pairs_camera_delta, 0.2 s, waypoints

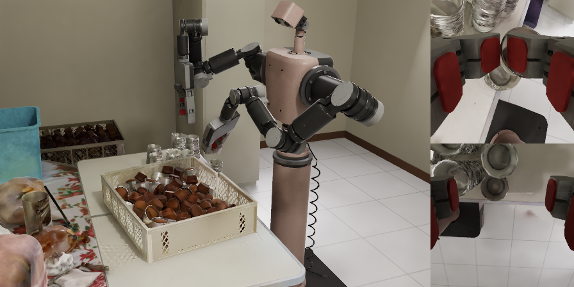R -134 -117 2275, 2 94 34, -35 -31 88, 106. L -21 27 2153, -22 47 85, 77 -45 45, 10. Camera 886, 0 -94 -34

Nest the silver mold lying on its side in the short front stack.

R: position x=+0 y=+0 z=+0 rotation rx=+0.1 ry=+0.0 rz=+0.0 | L: position x=+0 y=+7 z=+3 rotation rx=+0.0 ry=-0.6 rz=-1.3 grip=-1
